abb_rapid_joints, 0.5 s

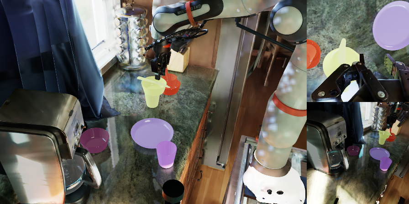R joints -4 -8 -16 -123 3 116 -14, 486 -160 225, 1 7 -100, 12 99 7, 43. Camera 125 811 835, 30 -75 -59, -93 -37 0
MoveAbsJ [-4.0,-8.0,-15.6,-122.9,2.6,115.6,-13.9], vmax, fine, tool0;
g_MoveTo 43.3;

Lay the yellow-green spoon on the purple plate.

MoveAbsJ [-6.4,8.2,-17.4,-105.5,3.1,114.8,-18.7], vmax, fine, tool0;
g_MoveTo 43.8;
